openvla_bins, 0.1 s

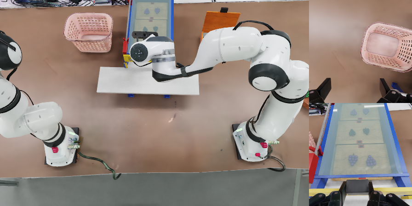R -39 -265 1189, 4 -21 98, 100 4 -4, 41. L -560 -515 1096, 3 39 92, 98 -20 6, 87. Camera 1267, -1 -38 -93

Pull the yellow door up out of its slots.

128 128 128 128 128 128 3 128 128 128 128 128 128 254
